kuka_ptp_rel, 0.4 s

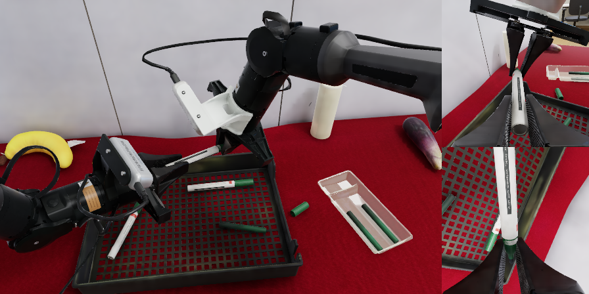R joints 30 122 -103 5 55 -90, 421 -23 161, 23 29 -93, 83 44 35, 10. L joints -14 113 -41 48 -63 -12, 373 58 171, 53 -83 -16, -85 -52 -7, 13. Camera -16 6 570, 73 -4 -69, -8 -100 -3

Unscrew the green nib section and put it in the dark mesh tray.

R: PTP_REL {A1 -0.81, A2 0.05, A3 0.03, A4 0.28, A5 -0.03, A6 -0.91}
R: GRIP(0.0)
L: PTP_REL {A1 0.07, A2 0.05, A3 -0.17, A4 0.42, A5 0.03, A6 -45.24}
L: GRIP(0.0)
